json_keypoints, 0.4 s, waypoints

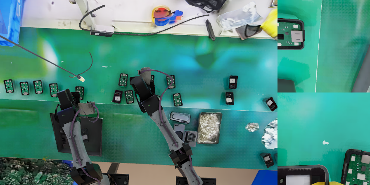R 528 76 109, 56 8 -83, 10 -99 -3, 3. L 383 403 129, 16 14 -98, -98 -9 -17, 93. Camera 374 98 1489, 7 0 -100, 5 -100 1
{"right": {"points": [461.6, 65.8, 208.4, 527.3, 86.9, 109.6, 529.4, 64.4, 108.8]}, "left": {"points": [363.3, 386.6, 246.7, 327.3, 398.2, 119.6, 437.7, 408.5, 139.2]}}

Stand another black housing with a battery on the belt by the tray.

{"right": {"points": [444.4, -18.0, 253.1, 512.9, 1.4, 156.0, 514.3, -18.5, 155.1]}, "left": {"points": [362.9, 383.7, 246.8, 332.9, 394.0, 120.2, 433.3, 405.3, 139.0]}}
